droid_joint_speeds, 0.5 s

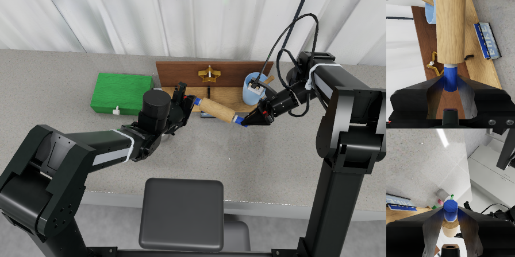R joints -5 137 102 -84 -52 -71, 371 -150 169, -24 80 -56, -65 29 70, 20. L joints -27 114 52 33 10 -87, 436 1 175, 68 -54 -50, -43 25 -87, 20. Camera 90 -10 814, 37 2 -93, 0 -100 -2

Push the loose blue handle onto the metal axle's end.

[0.00, 0.01, 0.01, -0.01, 0.00, -0.01, 0.95, 0.00, 0.00, 0.00, 0.01, 0.00, 0.01, 0.93]
